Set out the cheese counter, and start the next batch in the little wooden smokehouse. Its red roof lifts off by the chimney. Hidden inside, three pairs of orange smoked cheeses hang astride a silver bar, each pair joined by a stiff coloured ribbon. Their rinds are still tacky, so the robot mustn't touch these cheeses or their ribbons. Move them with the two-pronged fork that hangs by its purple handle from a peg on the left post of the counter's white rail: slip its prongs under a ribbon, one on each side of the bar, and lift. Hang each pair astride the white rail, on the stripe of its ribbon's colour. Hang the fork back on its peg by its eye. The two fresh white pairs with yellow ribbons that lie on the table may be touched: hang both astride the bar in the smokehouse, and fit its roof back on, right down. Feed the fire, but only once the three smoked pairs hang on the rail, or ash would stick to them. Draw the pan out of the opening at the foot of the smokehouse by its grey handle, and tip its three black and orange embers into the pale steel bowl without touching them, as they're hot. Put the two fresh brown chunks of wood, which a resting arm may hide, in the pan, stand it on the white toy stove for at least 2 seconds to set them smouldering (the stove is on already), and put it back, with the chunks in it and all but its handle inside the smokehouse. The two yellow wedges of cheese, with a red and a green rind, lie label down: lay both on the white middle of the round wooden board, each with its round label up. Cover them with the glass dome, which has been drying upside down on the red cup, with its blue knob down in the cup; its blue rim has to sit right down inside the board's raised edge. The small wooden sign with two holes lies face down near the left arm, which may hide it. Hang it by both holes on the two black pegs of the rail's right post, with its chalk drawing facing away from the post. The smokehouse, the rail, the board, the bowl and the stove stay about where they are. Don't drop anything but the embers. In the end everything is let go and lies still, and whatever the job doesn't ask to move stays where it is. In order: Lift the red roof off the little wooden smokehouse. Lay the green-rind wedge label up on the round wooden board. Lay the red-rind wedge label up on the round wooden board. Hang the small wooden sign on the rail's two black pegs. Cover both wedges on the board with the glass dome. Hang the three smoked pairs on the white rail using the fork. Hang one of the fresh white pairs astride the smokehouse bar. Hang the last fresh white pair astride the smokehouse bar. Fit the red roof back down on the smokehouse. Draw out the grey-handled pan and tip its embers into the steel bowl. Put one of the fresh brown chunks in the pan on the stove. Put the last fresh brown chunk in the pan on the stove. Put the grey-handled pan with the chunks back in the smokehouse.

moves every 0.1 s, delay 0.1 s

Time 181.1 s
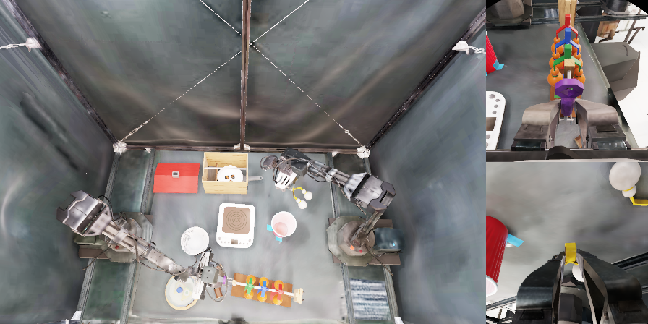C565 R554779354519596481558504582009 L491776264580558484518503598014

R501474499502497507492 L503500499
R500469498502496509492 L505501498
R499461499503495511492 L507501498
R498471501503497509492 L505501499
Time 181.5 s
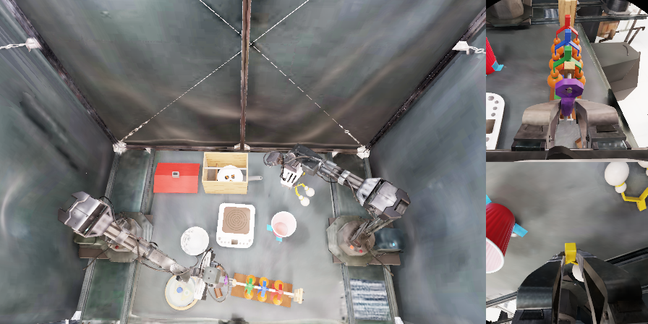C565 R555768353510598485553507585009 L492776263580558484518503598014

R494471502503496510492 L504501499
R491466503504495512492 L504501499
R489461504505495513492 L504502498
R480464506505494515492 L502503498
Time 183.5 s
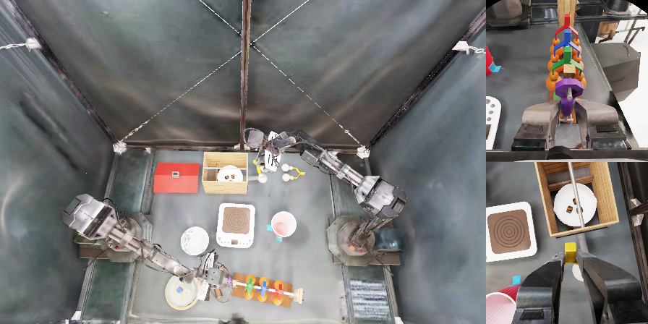C565 R516742364451587502520509598009 L495777263580558483518504598014

R451497509504494513492
R463498505502496510492
R463498505502496510492
R459497508503495511492
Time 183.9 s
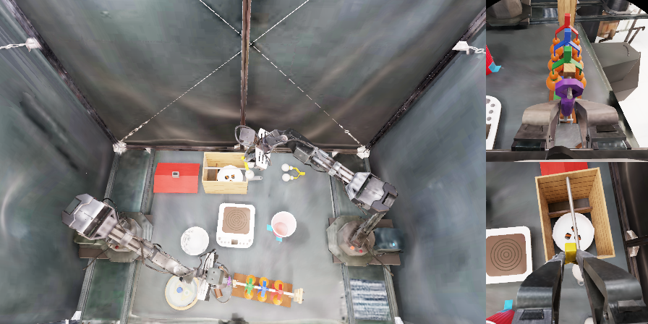C565 R504741368440580503513506599009 L494778263580558483518503598014

R452497510503494513492
R464497506502496510492
R464500505502497511492
R462501504502497512492
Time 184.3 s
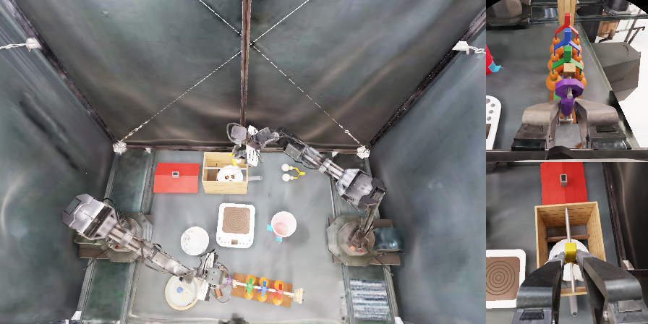C565 R493741371431572502506503600009 L494778263580558483518503598014

R461502504502497512492
R468501502501498510492
R475504501500499509492
R478505500499499508492
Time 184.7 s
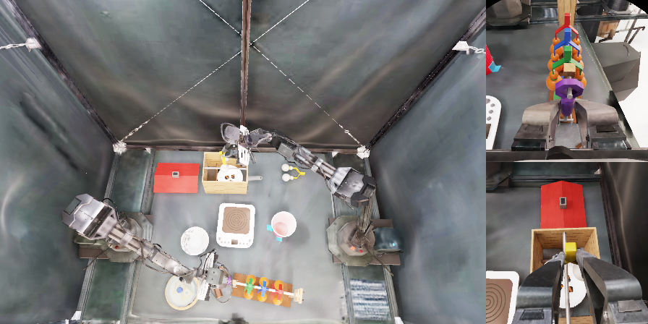C565 R483742373423564502503501600009 L494778263580558483518503598014

R481508499499500507492
R484509498499500506492
R486510497499500505492
R488512496498500504492
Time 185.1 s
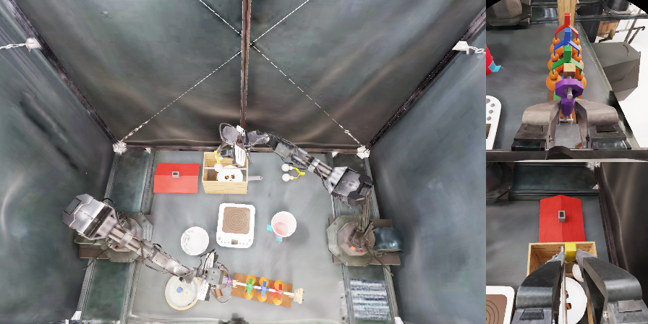C565 R478742374418558502502499600009 L494778263580558483518503598014

R488512497498500503492
R488513498498500503492
R490511498498500503492
R493510497497500502492
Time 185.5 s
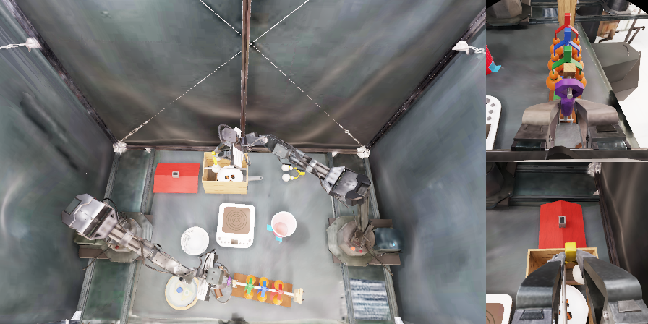C565 R476744374416554502502499600009 L494778263580558483518503598014

R495508497
R495507497
R496507498
R496507498
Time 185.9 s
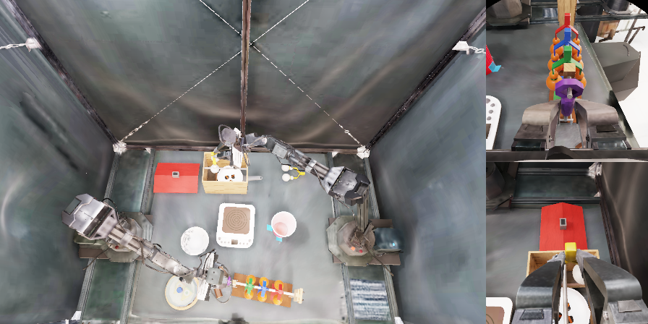C565 R475745374415553501502500600009 L494778263580558483518503598014

R496505498
R498503498
hold
hold
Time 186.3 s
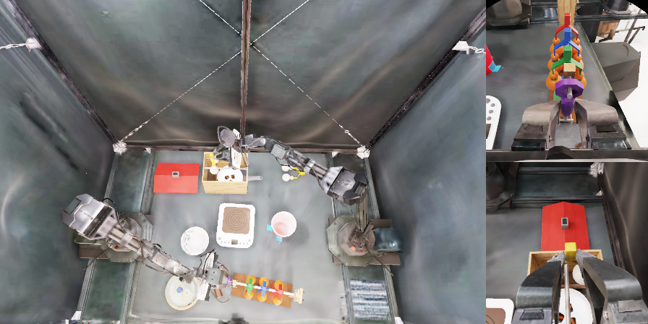C565 R474747373415553501502502600009 L494778263580558483518503598014

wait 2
R500511500 L500500500500501500532
R500523500 L500500500500500500532
R500531500 L501499501501500500525
R500533500 L501500501501500500507
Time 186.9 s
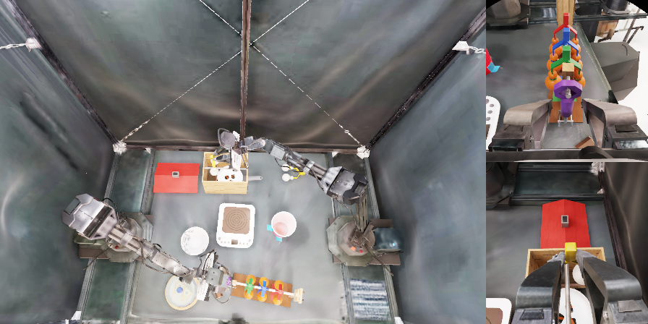C565 R474751373415553500501501600009 L494778263579558483518504598041

R499522500
R500519500
R500519500
R500521500
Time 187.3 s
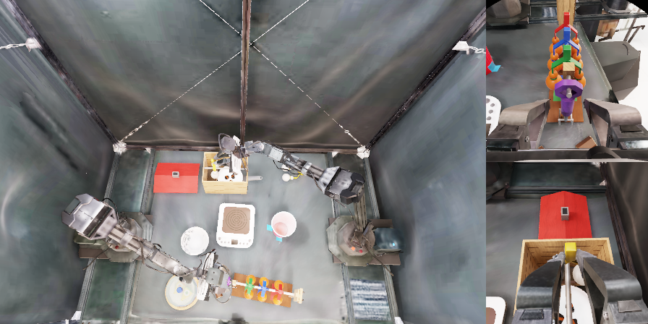C565 R474759373415553501501501600009 L494778263579559483518503598044

R500514499
R500509499
R500508499
R500508500
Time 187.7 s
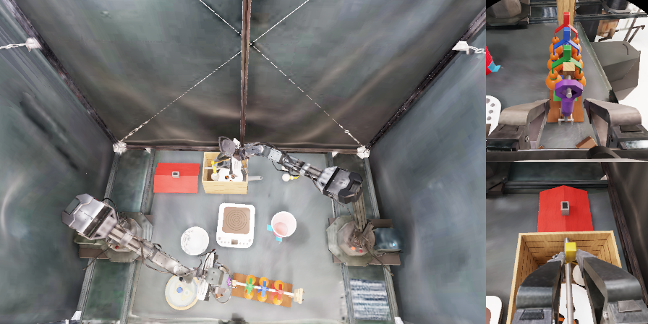C565 R474764373415553501502502600009 L494778263579559483519503598044

R500509500
R500509500
R500509500
R500510499
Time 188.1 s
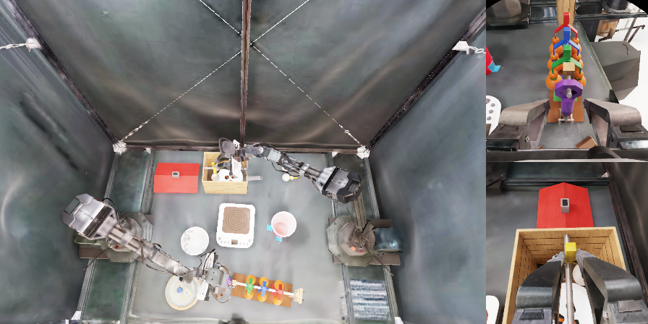C565 R474767373415553501502502600009 L494778263579559483519503598044

R501510499
R500507499
R500504499
hold
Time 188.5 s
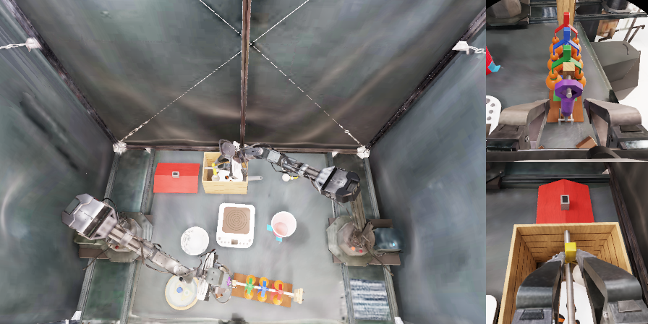C565 R474769373415553501502502600009 L494778263579559483519503598044

hold
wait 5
R500500500500500499524
R500500500500500499524
R500500500500500499517
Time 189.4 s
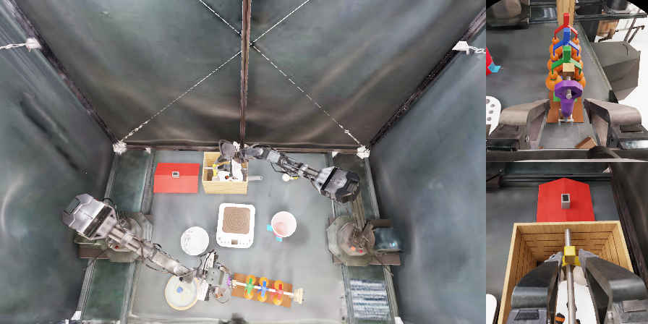C565 R474770373415553500502502600014 L494778263579558483519503598044

hold
R500498502
R499498501
R499497501
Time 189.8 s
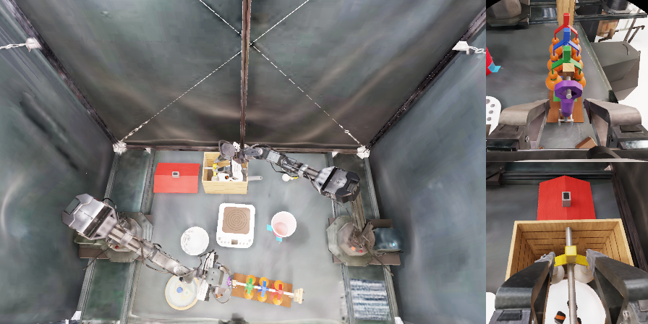C565 R475770373416554500501502600031 L494778263579558483519503598044

R499497501
R499497501
R499497501
R500498501
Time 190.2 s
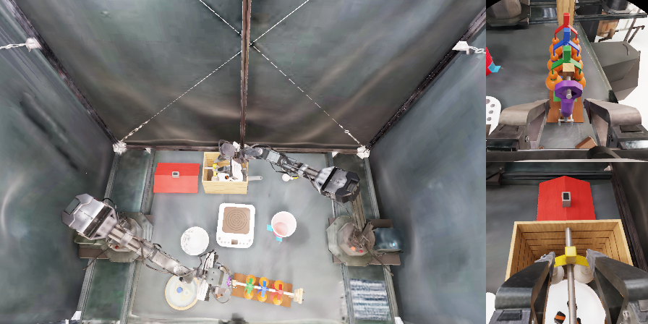C565 R474770373416554500501502600031 L494778263579558483519503598044

hold
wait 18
R510484500 L486490506500499500506
R521469500 L472479510499499500506
R533468503 L468475521498496501500
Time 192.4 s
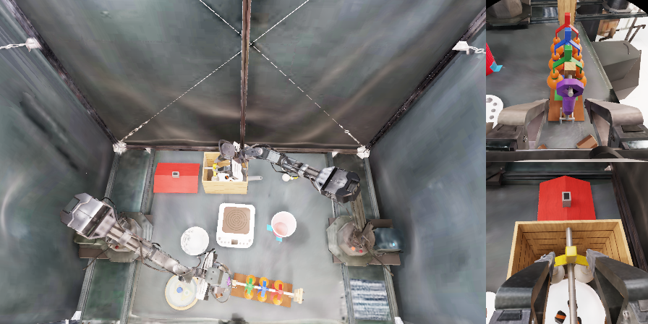C565 R475768372416555499501502600031 L492776264579559484518502598048

R540476507500500501500 L471481527496494503500
R542487509499499500500 L475487530495493504500
R543494507498498499500 L478489535495491504500
R543497505498498499500 L479489536495491503500
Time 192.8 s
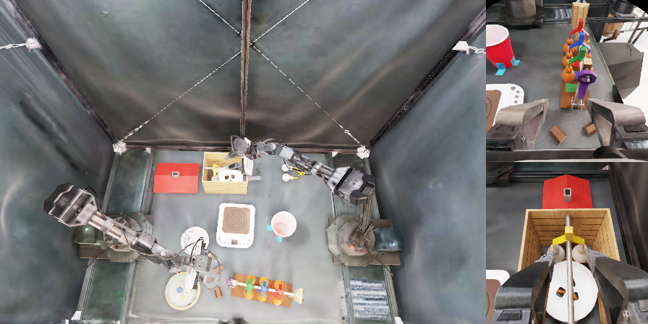C565 R488762373416555498499503600031 L484768273579560487513505599050

R544500505497498499500 L479490535495491503500
R544501504497498499500 L479491535495492504500
R544503504497498499500 L478492535496492504500
R544504505498498499500 L478494535496492504500
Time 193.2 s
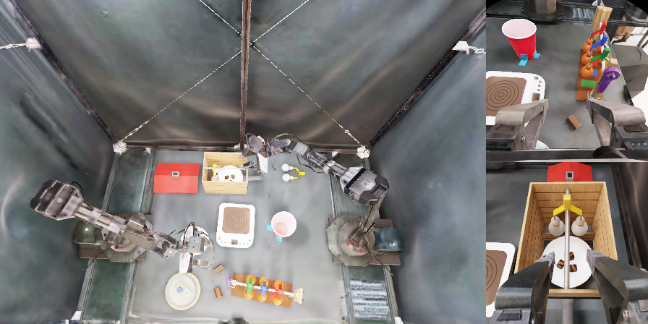C565 R502762374418556493496506600031 L477763286578562492503509600050

R543507504498498499500 L476496533496493505500
R543508504498499498500 L475498533496493505500
R542510504498499498500 L475499532496493505500
R542513503 L474501531497494505500
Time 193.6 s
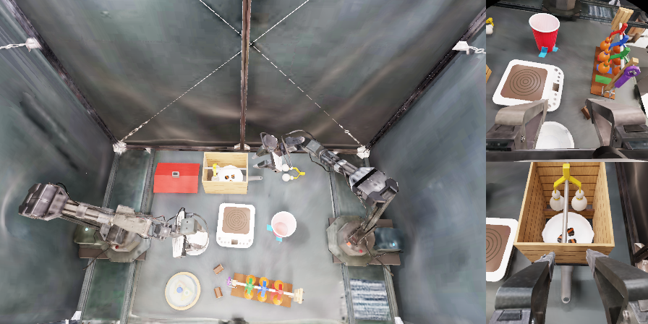C565 R516765375419558490494508599031 L469760299575566497494512599050

R542515503498499498500 L473503532497495505500
R541516504498499498500 L473503531497495505500
R540519503 L472506530497495506500
R540521503499500498500 L471507528498496506500
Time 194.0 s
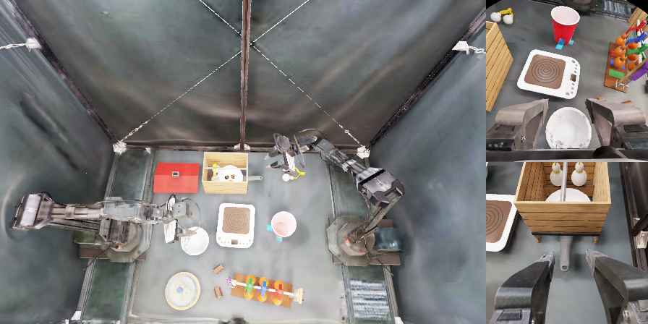C565 R528769377420559488493509599031 L462759309573569499489513599050

R539522502 L471508528498497506500
R539522502499500498500 L472510528497497506500
R539523502 L472511528497497506500
R538524502499500498500 L472511527497497505500
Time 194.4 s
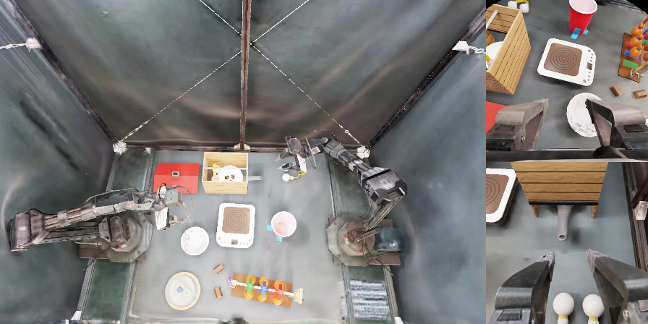C565 R543776378421560489492508599031 L450760322568573502485511598050

R539524501498501497500 L474513527497498505500
R540526500498501497500 L475514528497499504500
R541526500498501497500 L476515528498499504500
R541524500498502498500 L478517528497500504500
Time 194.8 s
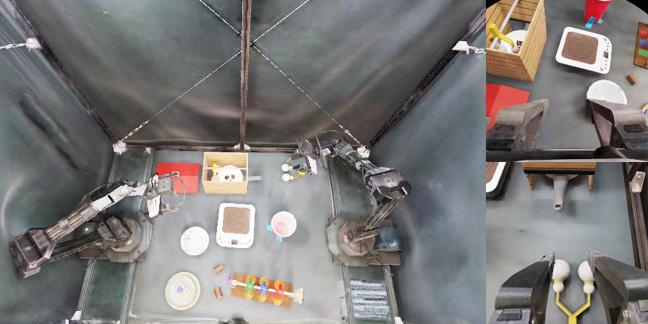C565 R556782380423563491493506600031 L441762333564576504484509598050

R542523499499503498500 L480518528498501503500
R542522498499503498500 L481518529498501503500
R542521497499503498500 L482518530499502502500
R543519498499503498500 L484518532499502501500
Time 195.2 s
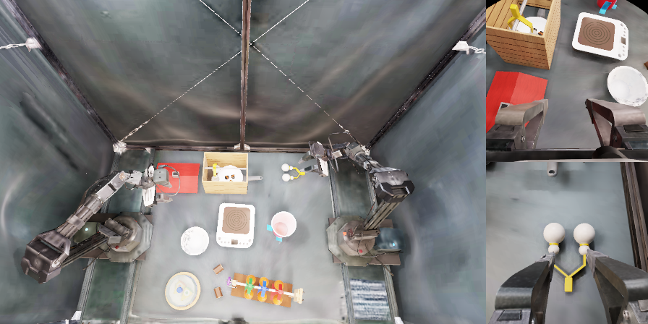C565 R570787381424565495496503600031 L433768344561579503486507599050

R542519497499503498500 L486516533500502500500
R528521496499503499500 L487517534500503500500
R514524495 L488518535501504500500
R504525494498501500500 L489518533501504499500
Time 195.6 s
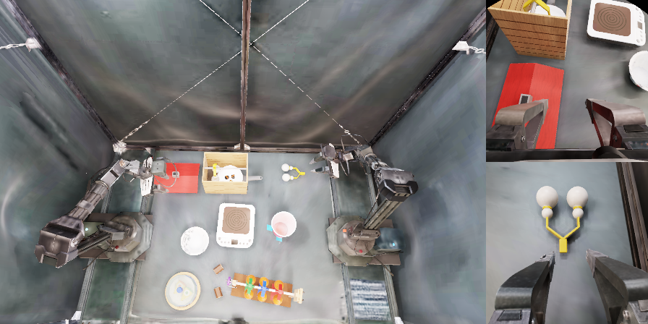C565 R582792383425567500500500600031 L427775356559581501490505599050

R501518494497501500500 L489518534502504499500
R502512493497501500500 L489517532502503499500
R501508493497501501500 L490515528501502500500
R500508493496500501500 L493512523501502500500
